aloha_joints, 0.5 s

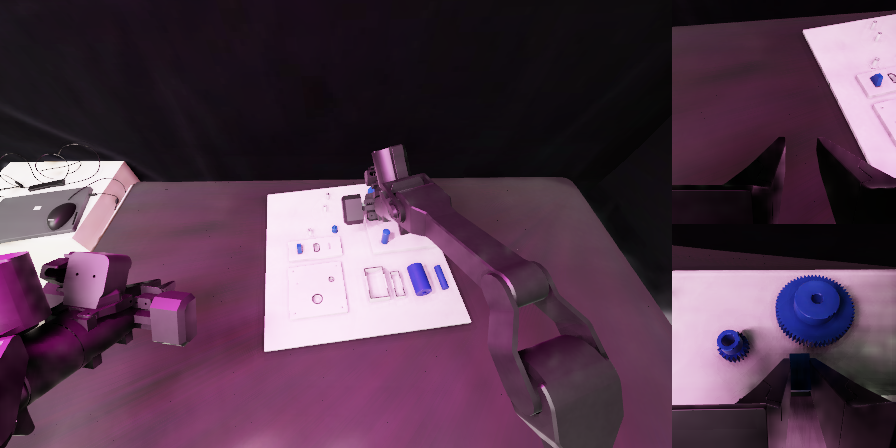R joints 17 145 122 -26 6 7, 623 -87 35, 66 8 -75, 12 -99 0, 10. L joints 10 73 51 -19 14 12, 369 273 161, 76 -11 -64, -15 -99 0, 20. Camera 185 7 548, 60 1 -80, -1 -100 -3
[0.173, 1.271, 0.883, -0.336, 0.243, 0.216, 0.23, 0.291, 2.532, 2.138, -0.453, 0.113, 0.125, 0.11]

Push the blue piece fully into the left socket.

[0.173, 1.271, 0.883, -0.336, 0.243, 0.216, 0.25, 0.343, 2.488, 2.157, -0.524, 0.127, 0.179, 0.00]
